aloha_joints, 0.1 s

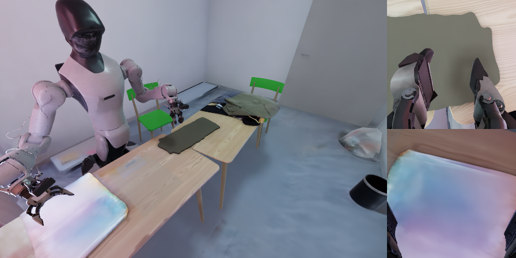R joints -87 -56 120 -98 -40 -39 60, 453 -446 202, 75 31 -58, 37 -93 -2, 121. L joints 104 -71 -118 -127 41 -14 -77, 343 338 185, 58 -27 -77, -18 -96 21, 38. Camera 1085 -354 854, -53 62 -59, 76 65 0
[1.810, -1.248, -2.053, -2.215, 0.719, -0.251, -1.343, 0.31, -1.514, -0.973, 2.097, -1.713, -0.697, -0.679, 1.049, 1.00]

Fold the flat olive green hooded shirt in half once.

[1.781, -1.191, -1.812, -2.245, 0.827, 0.026, -1.382, 0.30, -1.514, -0.973, 2.097, -1.713, -0.697, -0.679, 1.049, 1.00]
